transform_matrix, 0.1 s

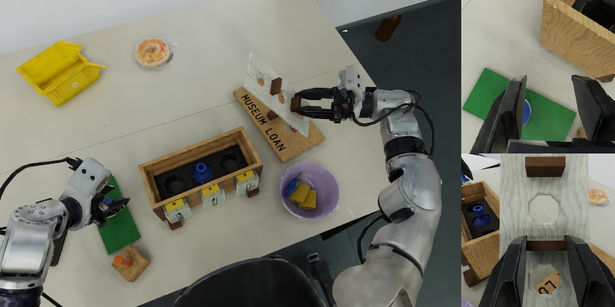R 360 -239 185, 49 85 -18, 87 -49 1, 32. L 323 160 114, 35 -52 -78, -81 -58 2, 38. Camera 82 8 688, 40 -14 -91, -34 -94 0
right matrix: 0.081 0.870 0.487 0.360 0.161 -0.493 0.855 -0.239 0.984 0.009 -0.180 0.185; gripper: 0.032
left matrix: 0.467 -0.813 0.349 0.323 -0.627 -0.582 -0.518 0.160 0.624 0.024 -0.781 0.114; gripper: 0.038

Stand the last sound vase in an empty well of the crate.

right matrix: 0.080 0.871 0.485 0.360 0.161 -0.491 0.856 -0.239 0.984 0.009 -0.179 0.185; gripper: 0.000
left matrix: 0.529 -0.721 0.448 0.327 -0.549 -0.693 -0.467 0.204 0.647 0.001 -0.762 0.102
